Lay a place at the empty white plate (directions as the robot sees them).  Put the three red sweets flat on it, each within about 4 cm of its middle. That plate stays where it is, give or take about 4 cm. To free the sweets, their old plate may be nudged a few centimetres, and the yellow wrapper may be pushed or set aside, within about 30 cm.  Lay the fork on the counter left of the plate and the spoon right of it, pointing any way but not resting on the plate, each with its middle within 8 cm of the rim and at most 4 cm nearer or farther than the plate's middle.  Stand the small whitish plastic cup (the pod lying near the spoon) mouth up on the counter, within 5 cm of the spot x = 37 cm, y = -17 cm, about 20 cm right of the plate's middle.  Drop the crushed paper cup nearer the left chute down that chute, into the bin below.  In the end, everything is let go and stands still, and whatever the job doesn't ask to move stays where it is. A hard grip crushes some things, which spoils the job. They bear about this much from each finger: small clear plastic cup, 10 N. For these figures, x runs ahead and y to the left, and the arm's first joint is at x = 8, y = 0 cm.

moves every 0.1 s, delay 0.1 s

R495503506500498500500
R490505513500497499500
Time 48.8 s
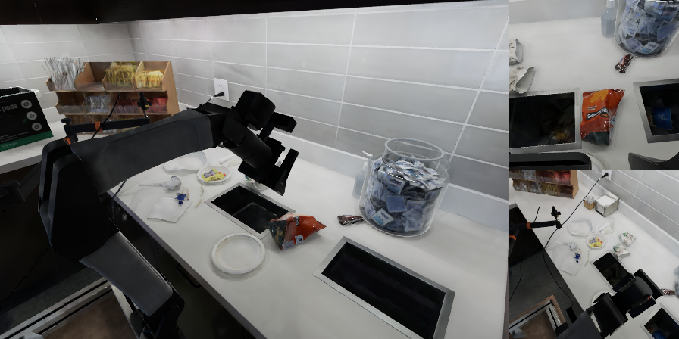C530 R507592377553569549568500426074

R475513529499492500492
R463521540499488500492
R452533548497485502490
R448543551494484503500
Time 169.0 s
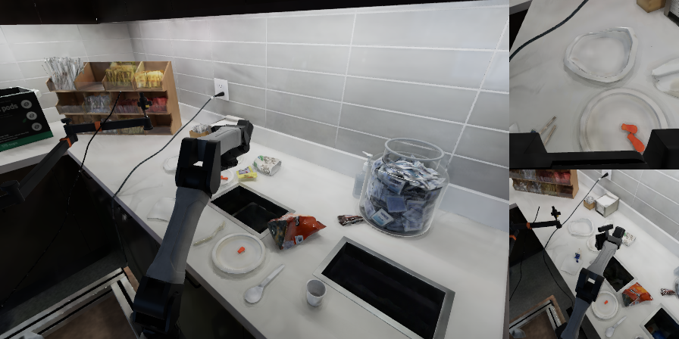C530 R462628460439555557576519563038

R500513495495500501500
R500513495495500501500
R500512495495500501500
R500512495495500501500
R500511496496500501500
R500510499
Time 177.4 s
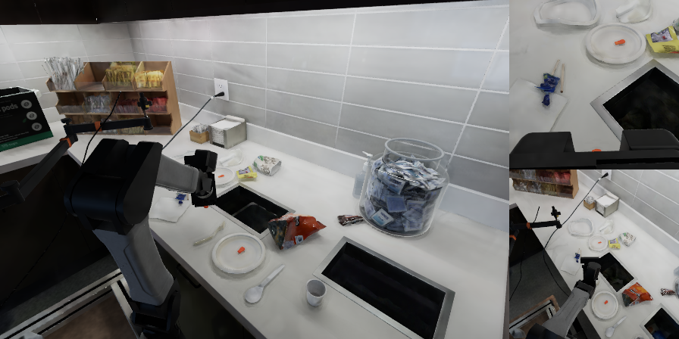C530 R460632409490560579599500512011

R554454459523530495500
R553457458522529494500
R552460456521529494500
R551464455519528494500
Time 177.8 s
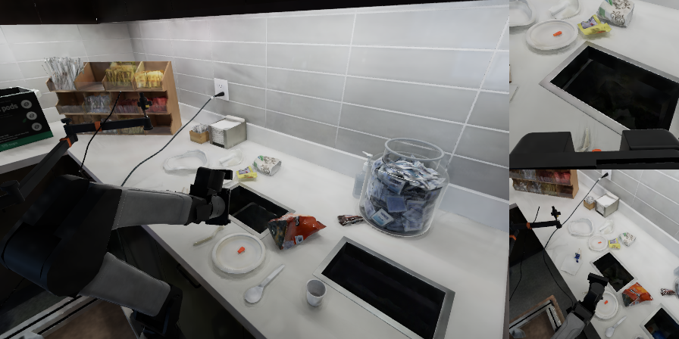C530 R478632387525554580596496473011

R543476456515525495500
R535488458511521497500
R516502469506513500500
R503509480504506501500
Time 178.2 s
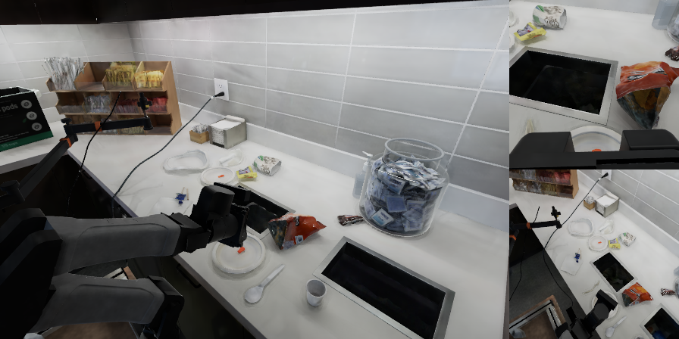C530 R490634373547551572585496447011

R492510491504500502500
R489509496504498501500
R492499502506497499500
R496491506508497498500
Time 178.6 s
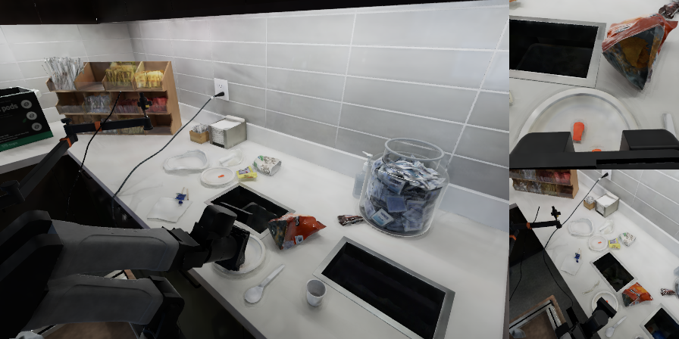C530 R487645364546560565582498443012

R497488508508497498500
R497488508508497498500
R498488508507497498514
R497488508507497498514
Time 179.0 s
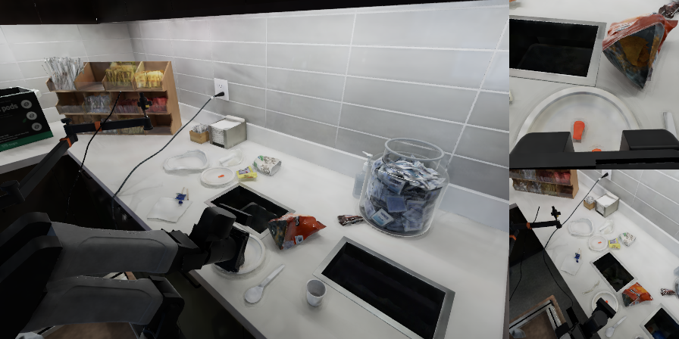C530 R487645365547559566582498443014

R497488508507497498510
R498487507507498498500
R499488507507498498500
R499489507506498499500
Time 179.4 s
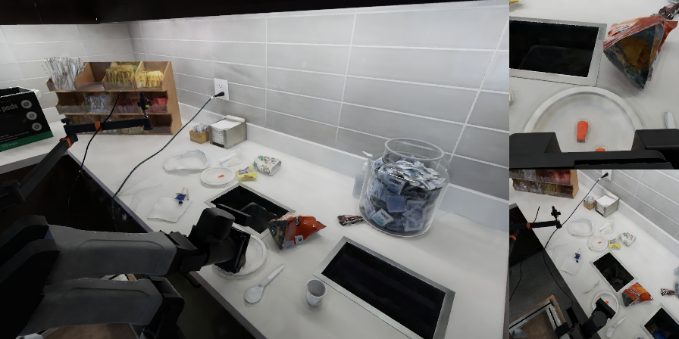C530 R486645364547558567582498443025

R500489507505498499500
R501490506504498498500
R503492505503499498500
R503493503
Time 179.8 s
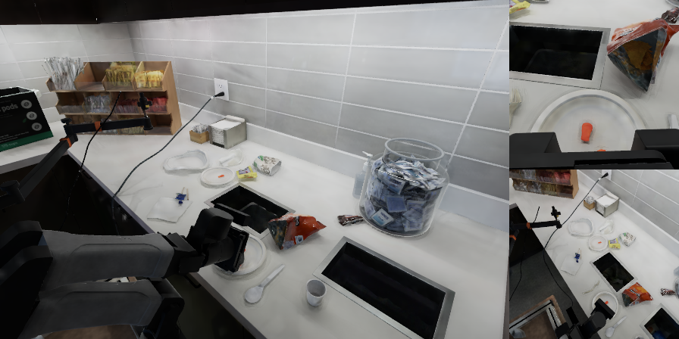C530 R485644366546556569583500445024

R503495503
R503495503
R503495503
R503495502
R503495502
R503495502
R503495502
R503495502
R503495502
R503495502
R503496502
